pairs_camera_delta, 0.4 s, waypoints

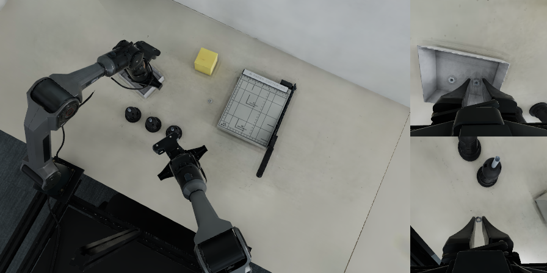R -73 77 1049, -8 1 100, 84 -53 8, 12. L -210 -191 1139, 1 18 98, 84 53 -11, 22. Camera 1101, 0 -19 -98

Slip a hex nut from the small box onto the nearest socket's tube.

R: position x=-25 y=-60 z=-26 rotation rx=+9.6 ry=-4.7 rz=+6.3 grip=-12 | L: position x=-3 y=+5 z=+6 rotation rx=-0.9 ry=-0.6 rz=+0.6 grip=-1
